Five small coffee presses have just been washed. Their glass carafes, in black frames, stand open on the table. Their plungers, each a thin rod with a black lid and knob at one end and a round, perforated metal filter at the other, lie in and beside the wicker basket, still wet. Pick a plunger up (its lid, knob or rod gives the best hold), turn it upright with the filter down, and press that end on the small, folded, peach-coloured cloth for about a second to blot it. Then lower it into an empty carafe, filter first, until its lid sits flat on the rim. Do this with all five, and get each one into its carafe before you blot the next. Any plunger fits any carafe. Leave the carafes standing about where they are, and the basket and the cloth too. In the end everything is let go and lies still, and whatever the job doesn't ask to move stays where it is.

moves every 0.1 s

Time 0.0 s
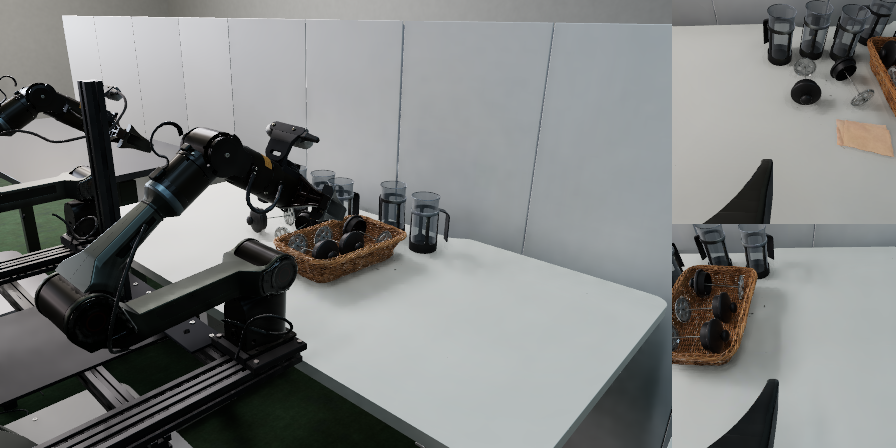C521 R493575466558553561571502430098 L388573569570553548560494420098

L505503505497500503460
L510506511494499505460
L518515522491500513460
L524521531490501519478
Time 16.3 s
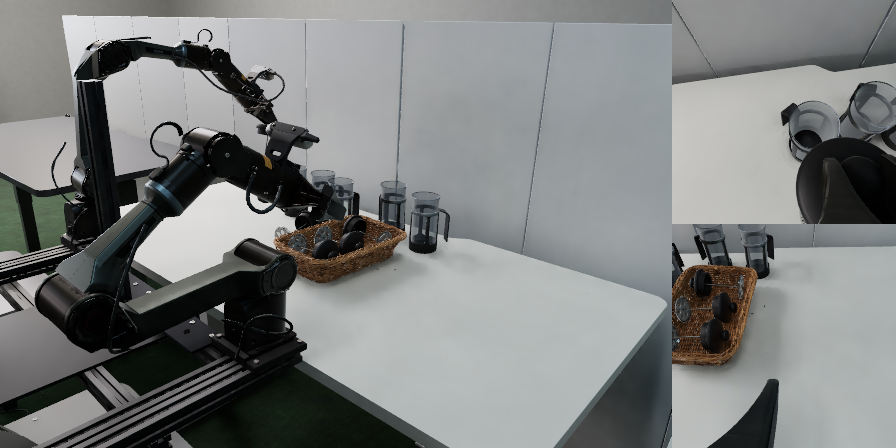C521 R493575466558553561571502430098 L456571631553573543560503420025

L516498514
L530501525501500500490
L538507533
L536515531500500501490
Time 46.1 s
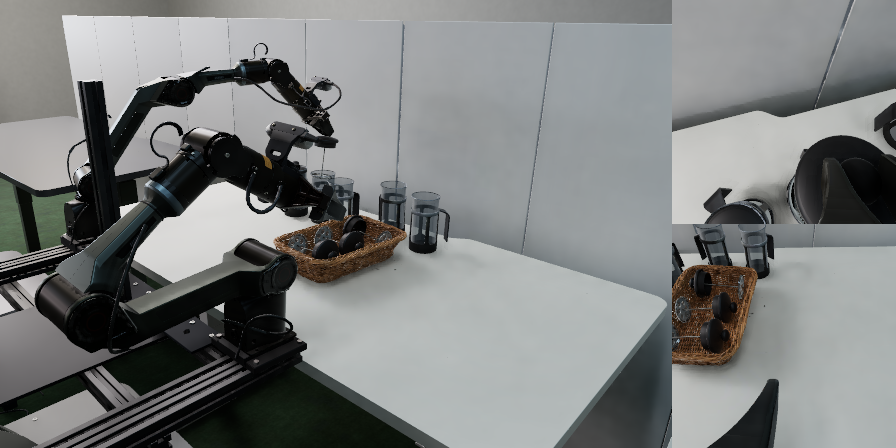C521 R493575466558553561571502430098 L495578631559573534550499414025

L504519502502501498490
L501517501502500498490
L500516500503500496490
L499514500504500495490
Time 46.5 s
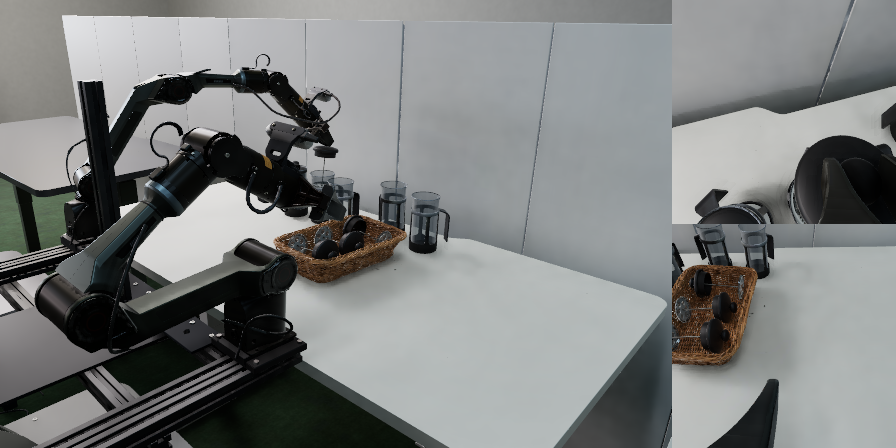C521 R493575466558553561571502430098 L495584631560573534550499414025

L498517499505501494490
L497521499505501493490
L497527498505500492490
L497530499505500492490
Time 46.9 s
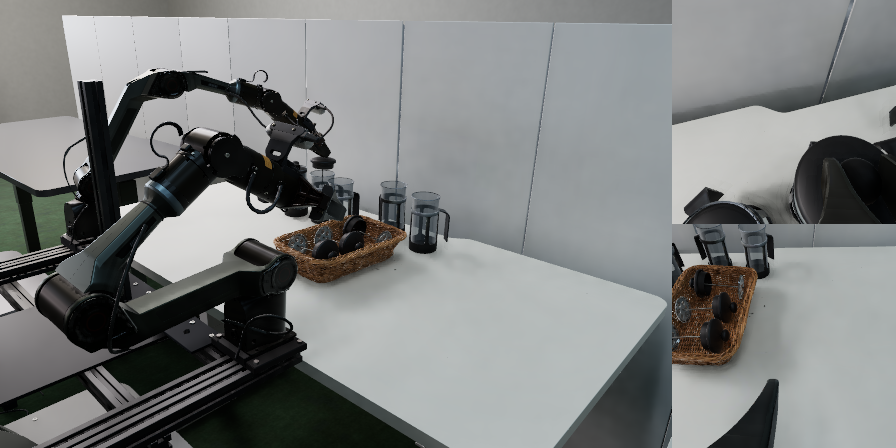C521 R493575466558553561571502430098 L493593630564567537550500413025

L499529499504500494490
L501525500503500496490
L502518501502500497490
L502516501
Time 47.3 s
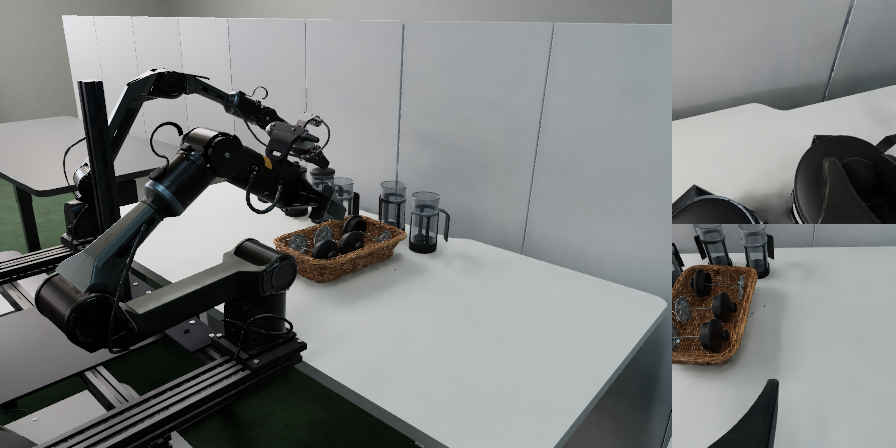C521 R493575466558553561571502430098 L493599630567563539550500414025

L502513500
L501510500
L501507500
L501506500
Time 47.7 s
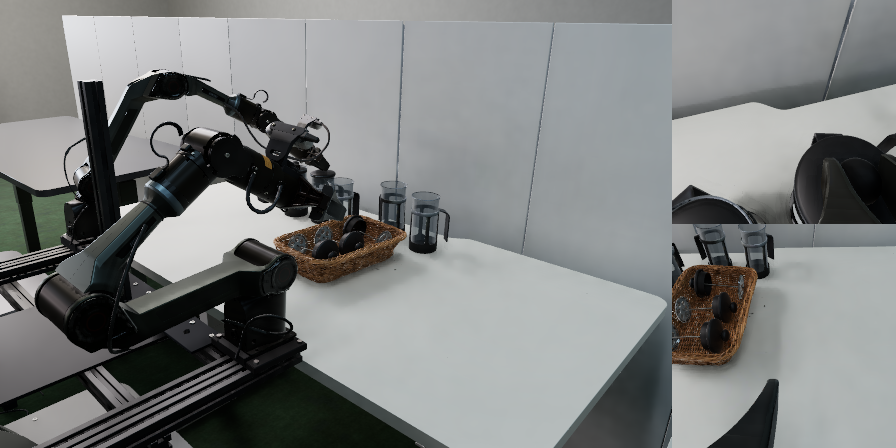C521 R493575466558553561571502430098 L493601630567563539550500414025

L500506500
L500506500
L500506500
L500504500
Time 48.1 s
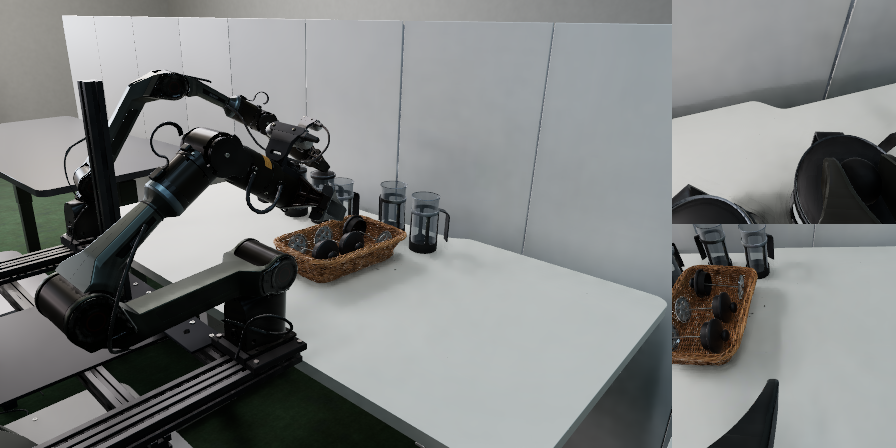C521 R493575466558553561571502430098 L493602630568562539550500414025

hold
hold
hold
R504503505497500503460 L500501500500500501518
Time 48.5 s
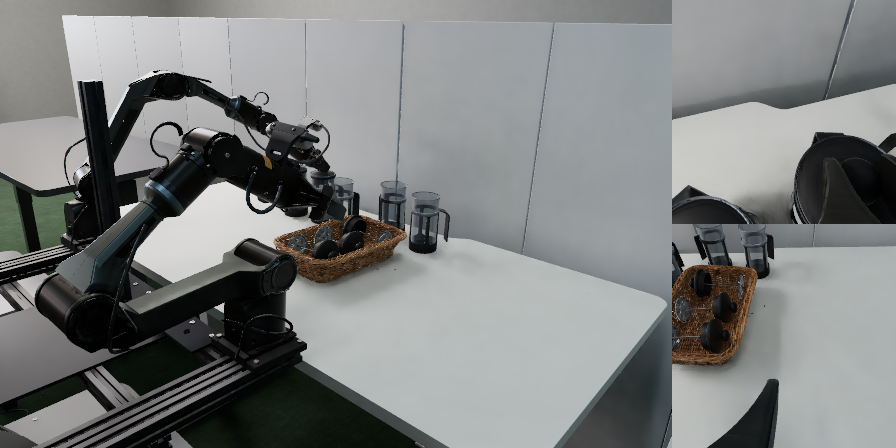C521 R493575466558554561571502430091 L493602630568562539550500414027

R509505510495500505460 L500501500500500501518
R517511520491500511460 L495490497500500501514
R524515528488501515478 L491480495
R525518537491506523491 L478461489
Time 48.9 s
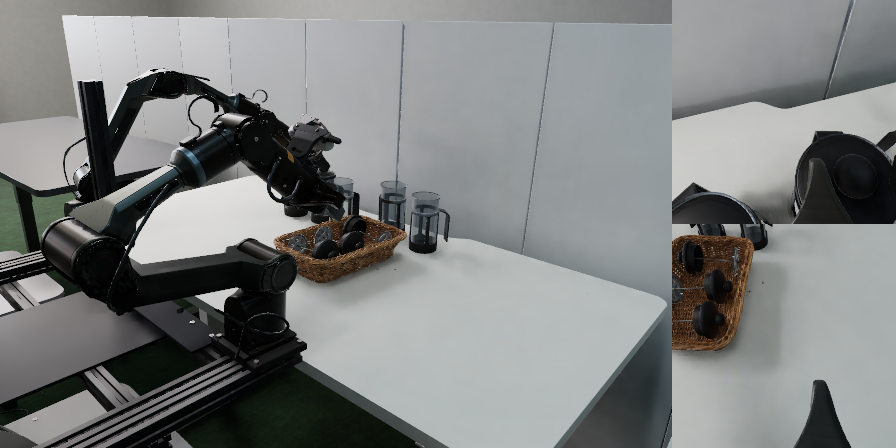C521 R498580472550569553571504429044 L491599629567563539550501413042

R524516542495510528500 L468445485500499500500
R519510550501521534500 L455438481
R516506557504528538500 L447437479500498499500
R510507563505536540500 L440444476500498499500
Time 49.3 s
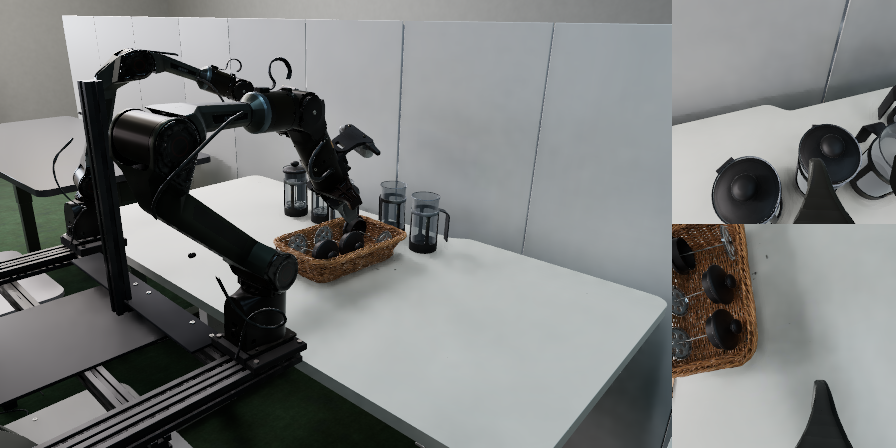C521 R504584485531585543552523418043 L480581625568561541551501414042

R508511564503540539500 L437451473500498499500
R501520568500544538500 L433459469500498500500
R497528569497546537500 L431464466500498500500
R491538566493546534500 L429473464500497500500
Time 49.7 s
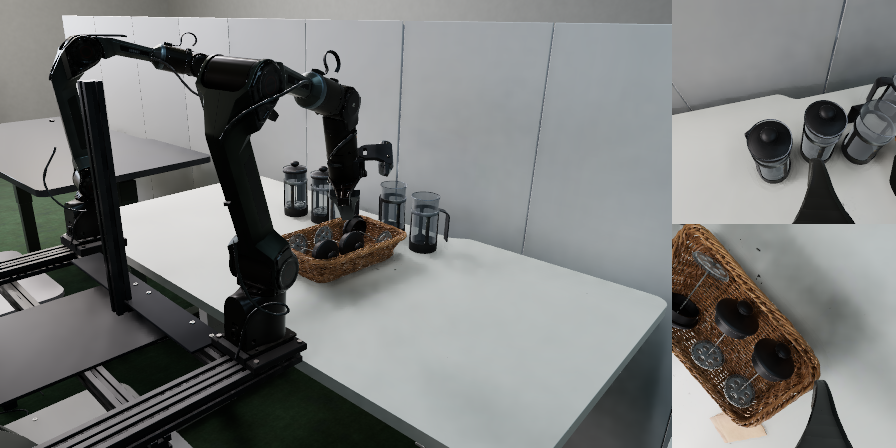C521 R506593510508595530487531406043 L456562614569558544553501415042

R487543562491545531500 L427479463
R484543552489540525500 L426489461500497499500
R483542544489535520500 L425496459
R484534532490527515500 L427507458500497500500
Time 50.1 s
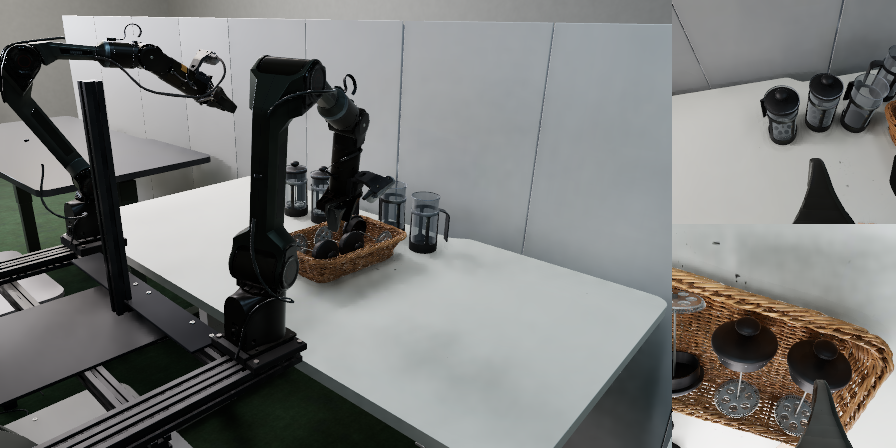C521 R502607527493598518442511420043 L431557602569555547556501417042

R486528523491521511500 L428515458500497500500
R490518515494514507500 L436522461
R492511510496510505500 L443527466500498500500
R495505505498505503500 L457526473
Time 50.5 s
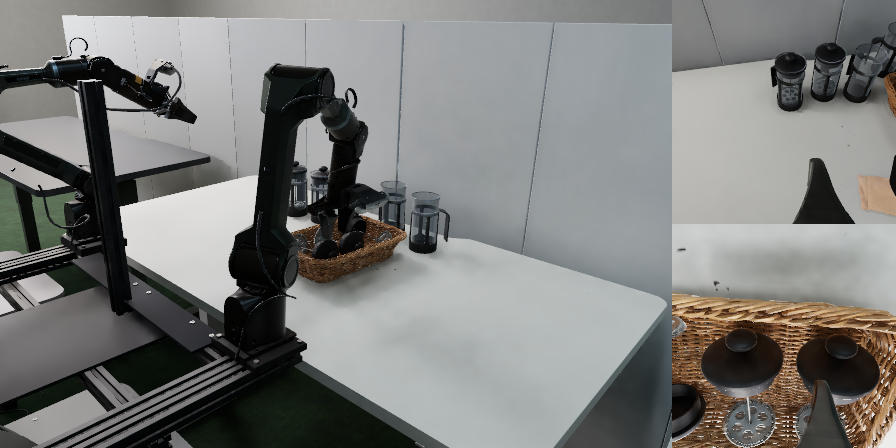C521 R499614532488598514429502430043 L409562590568553551558502419042

R496502503499502502500 L468524478499499500500
R497501502 L480518485
R497500502 L488514490
R497500501 L494508494
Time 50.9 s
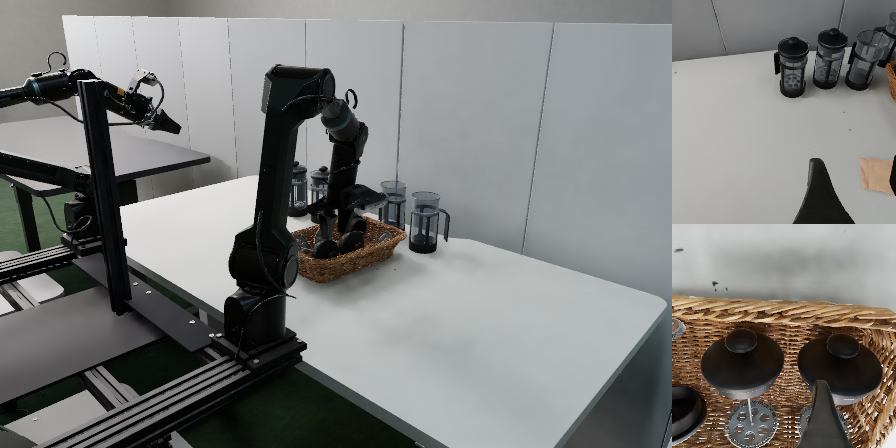C521 R499614532488598514428501430043 L403566585568552552559502420042

R497500501 L497505496
R497500500 L498504497
R498500500 L498504497
L498504498
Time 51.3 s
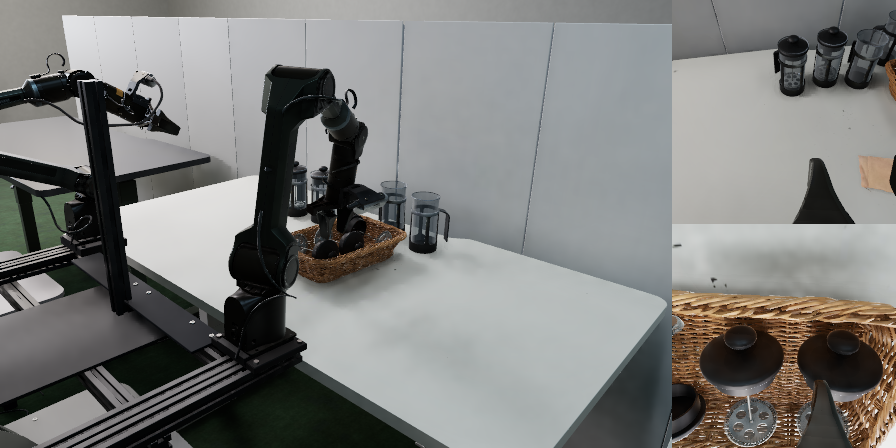C521 R499614533487598514428501430043 L402567585568552551559502420042

L499503498
hold
hold
hold
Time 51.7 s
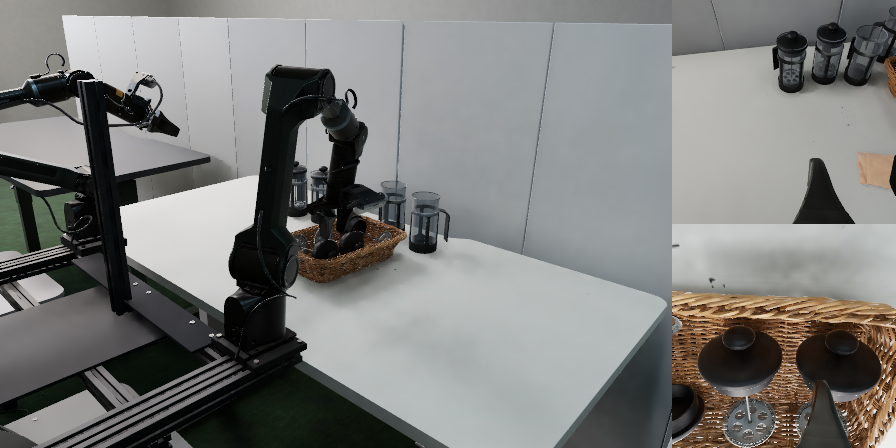C521 R498614532487598514428500430043 L402568584568553551559501419042

hold
R500509500
R501519501
R501529501
R502536499
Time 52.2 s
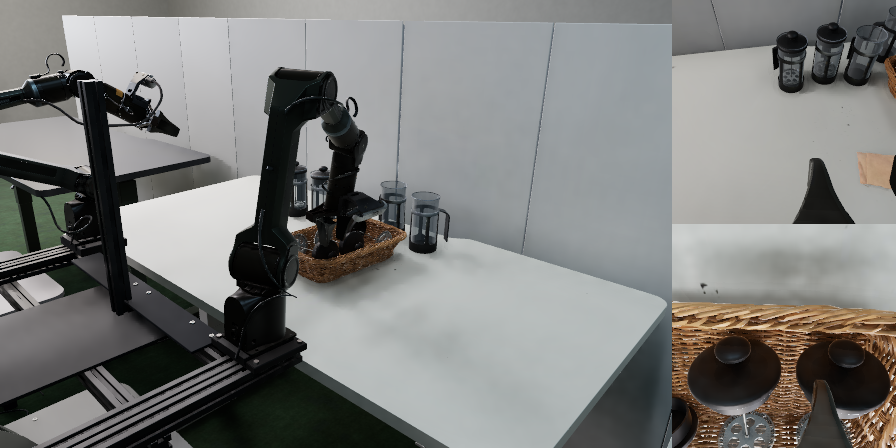C521 R498618533486598513428499431043 L402568584568553551559501419042

R502532498
R503526498
R503517498
R503512498
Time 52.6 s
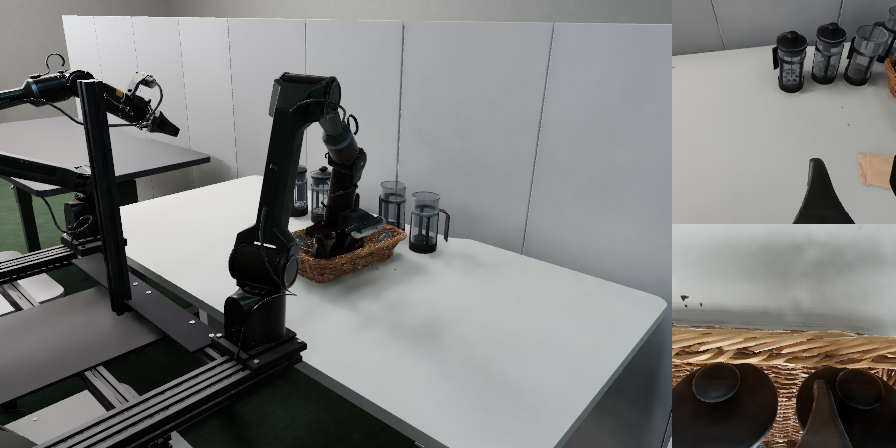C521 R498627533486598513428499430043 L402568584568553551559501419042

R503508498
R503505498
R503504497
R503503497
R502503497
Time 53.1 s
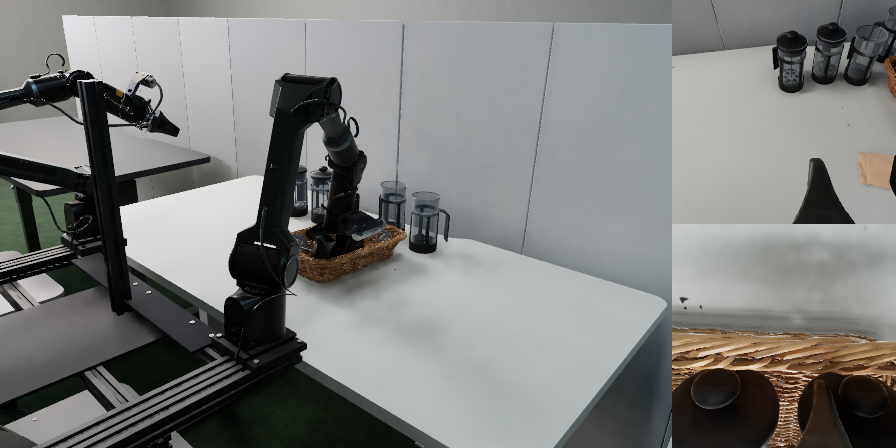C521 R498628533486598513429499430043 L402568584568553551559501419042

R502503497
R502502498499500499460
R502501499500500499460
R501501499500500499472
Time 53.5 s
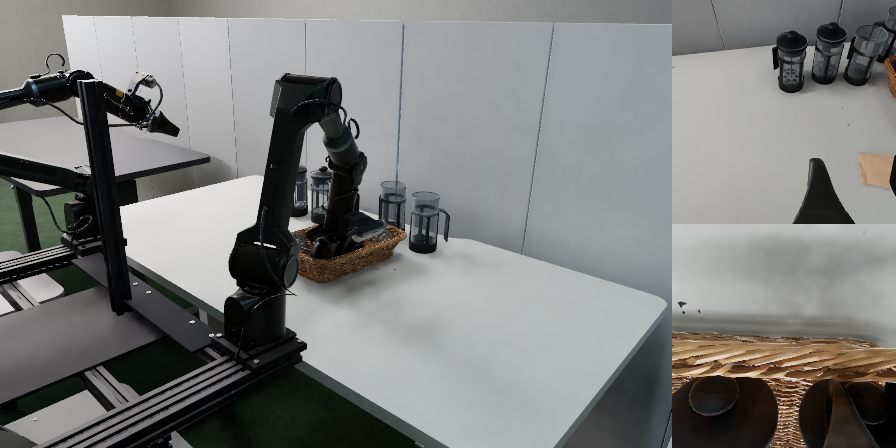C521 R498629532486598513428499430025 L402568584568553551559501419042

R501500500500500500475
R501500500500500500475
R501500499500500500475
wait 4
R500489500
R500477501
R501453502503500498490
R501432504507500497490
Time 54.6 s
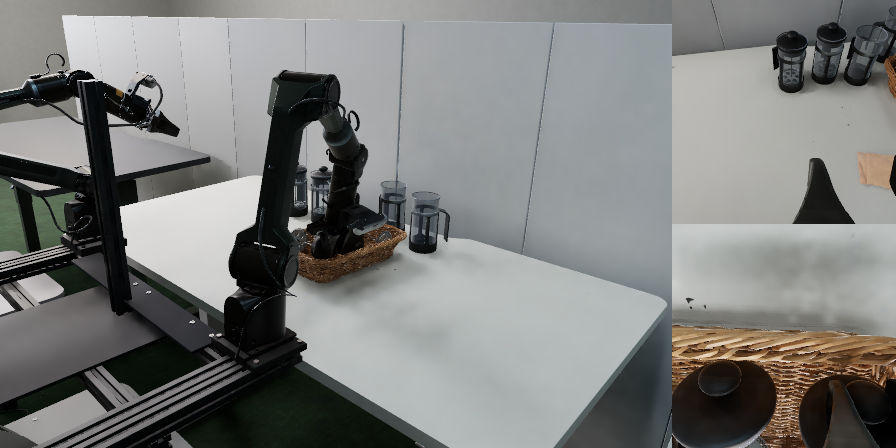C521 R499622532487598514428500430026 L402568584568553551559501419042

R500426511515495492490
R498429516521490488490
R494441529526477481490
R489451540530467475490
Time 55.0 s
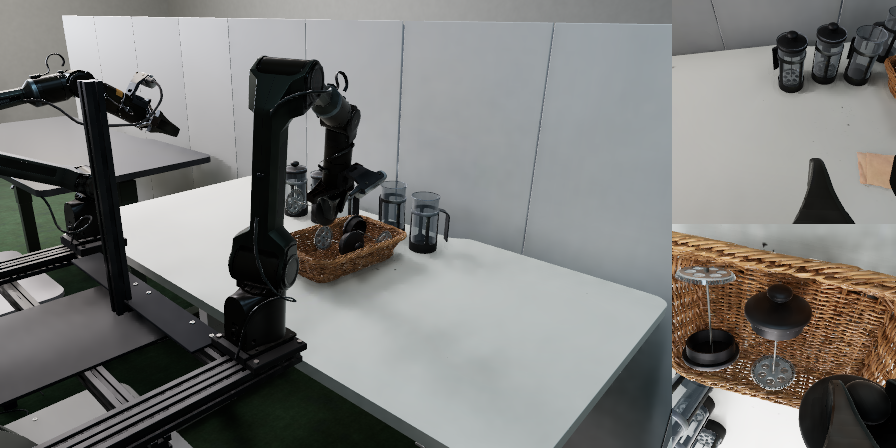C521 R499602537497594534440526424026 L402568584568553551559501419042

R484457547531460468490
R481457550531458465490
R475458549530458462490
R471458547530459460490
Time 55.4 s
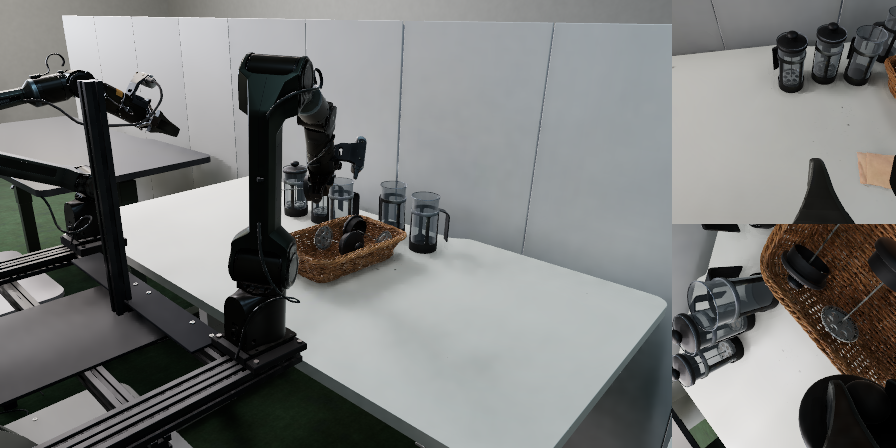C521 R493592552506578563495563422026 L402568584568553551559501419042

R464463543529460457490
R459466540528460455490
R452474535527461454490
R447482532526462453490
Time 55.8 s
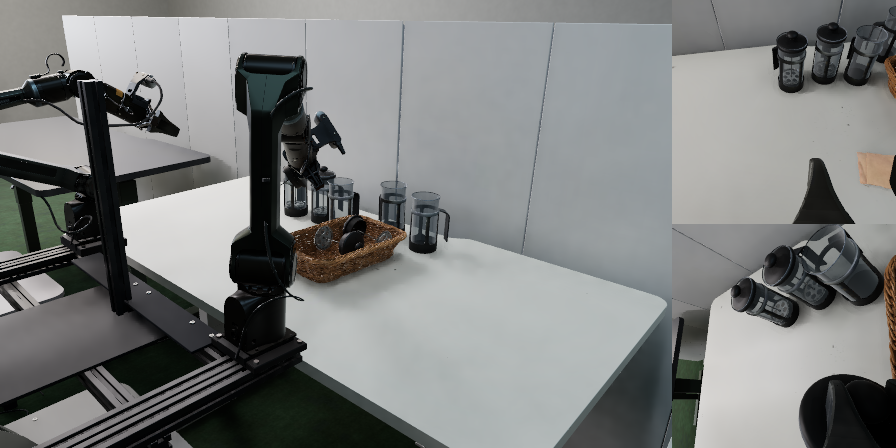C521 R480586564503554584558567454026 L402568584568553551559501419042

R441498524524464451490
R438508518523466451490
R437516509522468453490
R438521502521470456490
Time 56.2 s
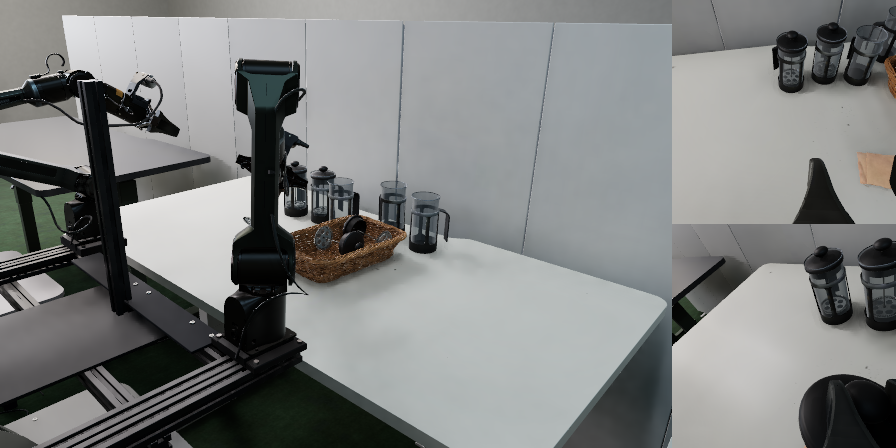C521 R461593568491537592595531497026 L402568584568553551559501419042

R449521498517476465490
R459519497515482474490
R474513499511489485490
R484508501508494492490
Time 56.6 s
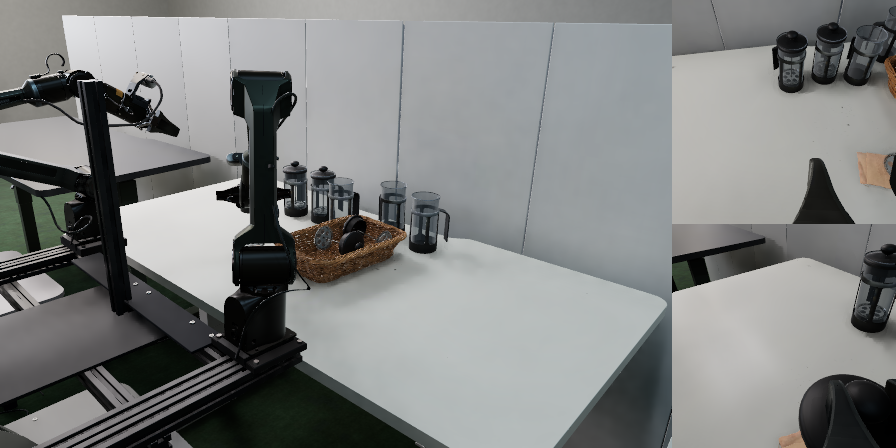C521 R451602566483532593598503517026 L402568584568553551559501419042

R490502502506496497490
R492499502505497499490
R492495502504498500490
R493493502504499500490
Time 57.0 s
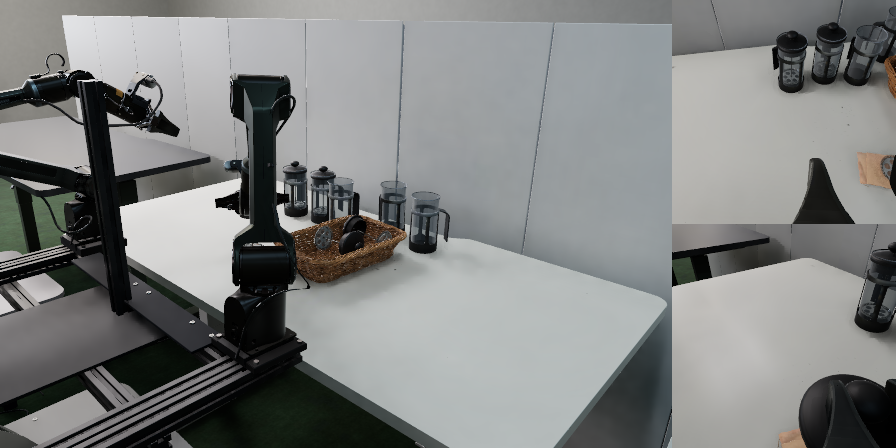C521 R450605566482530594598500519026 L402568584568553551559501419042

R494492502503499500490
R494492502503499501490
R494492502503499501490
R494492502503499501490
